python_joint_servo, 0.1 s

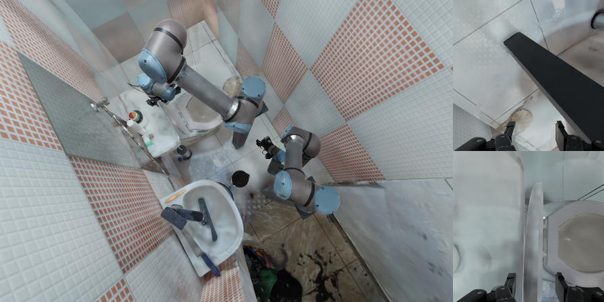R joints 35 -37 112 -166 -91 -144, 424 -658 902, 0 -1 -100, -100 0 0, 50. L joints -52 42 71 -228 -55 -8, -100 -153 494, 7 -67 -73, 80 -40 45, 50. Camera 332 32 2267, -8 -14 -99, -86 51 0
right.servo_j([0.617, -0.642, 1.947, -2.889, -1.580, -2.515])
right.gripper.move(0.050)
left.servo_j([-0.903, 0.726, 1.240, -3.982, -0.955, -0.139])
left.gripper.move(0.050)

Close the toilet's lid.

right.servo_j([0.608, -0.594, 1.940, -2.924, -1.580, -2.522])
